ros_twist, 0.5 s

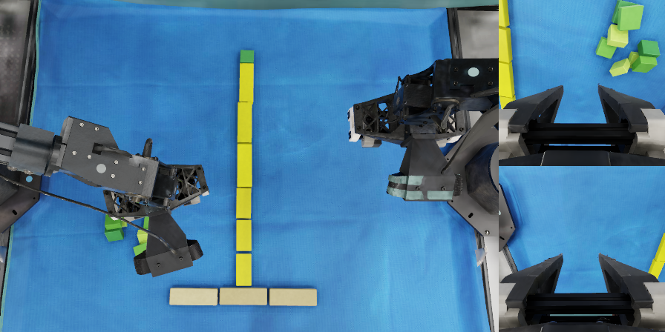R 41 -220 164, 0 -1 -100, 0 100 -1, 47. L -41 136 87, 5 5 -100, -28 96 3, 47. Camera -158 8 801, 23 -2 -97, 0 -100 2

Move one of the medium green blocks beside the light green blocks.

right_twist: {linear: {x: 0.000, y: 0.000, z: 0.000}, angular: {x: 0.00, y: 0.00, z: 0.00}}
right_gripper: {position: 0.048}
left_twist: {linear: {x: -0.105, y: 0.049, z: 0.006}, angular: {x: 0.00, y: 0.06, z: 0.11}}
left_gripper: {position: 0.048}
